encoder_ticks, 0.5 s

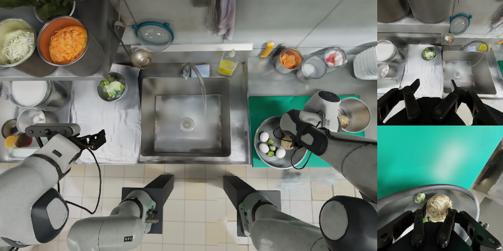R joints -6 11 -13 -141 -7 126 46, 329 -457 70, -45 0 -89, -78 -50 39, 56. L joints 4 -65 7 -162 2 126 7, 350 367 410, 50 -1 -87, 0 -100 1, 88. Camera 299 0 1018, 12 5 -99, 1 -100 -5
1980,2178,1901,442,1970,3487,2577,56,2090,1308,2127,205,2073,3478,2130,88

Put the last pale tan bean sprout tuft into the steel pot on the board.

1982,2152,1904,455,1970,3442,2577,55,2090,1308,2127,205,2073,3478,2130,88
